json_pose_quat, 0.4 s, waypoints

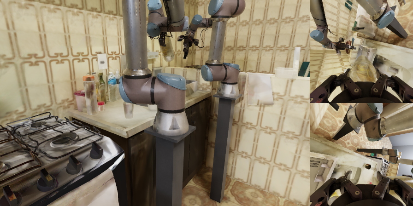R 373 -378 495, -14 65 -74, -31 68 66, 88. L 372 -100 598, 30 -76 -58, -22 53 -82, 84. Camera -404 1016 546, 59 -76 -28, -79 -61 0
{"right": {"position": [0.373, -0.378, 0.495], "rotation": [0.010, 0.173, -0.918, -0.358], "gripper": 0.088}, "left": {"position": [0.372, -0.100, 0.598], "rotation": [0.082, -0.170, 0.872, -0.453], "gripper": 0.084}}

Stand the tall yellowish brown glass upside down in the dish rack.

{"right": {"position": [0.372, -0.310, 0.472], "rotation": [0.132, 0.207, -0.699, -0.672]}, "left": {"gripper": 0.044}}
